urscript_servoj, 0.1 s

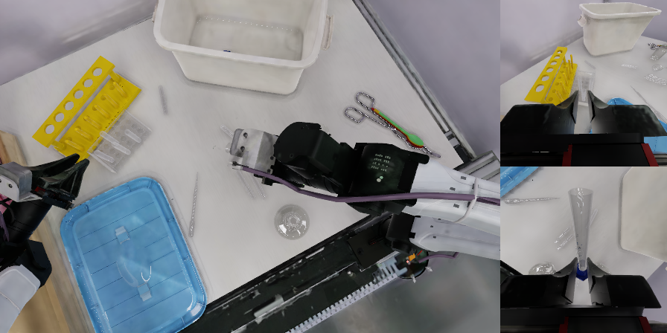R joints 40 67 49 -31 5 -16, 248 -132 139, 56 36 -75, 72 -65 24, 19. L joints 8 106 47 48 62 10, 435 216 121, 58 -81 -10, -81 -58 2, 23. Camera 141 -27 741, 19 -9 -98, -47 -88 -1
servoj([0.6909, 1.1655, 0.8599, -0.5481, 0.0865, -0.2723]) # right
rq_move(196) # right
servoj([0.1316, 1.8576, 0.8136, 0.8350, 1.0763, 0.1663]) # left
rq_move(184) # left

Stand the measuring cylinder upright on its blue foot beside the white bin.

servoj([0.6484, 1.2090, 0.8069, -0.2241, -0.0633, -0.2571]) # right
rq_move(255) # right
rq_move(183) # left
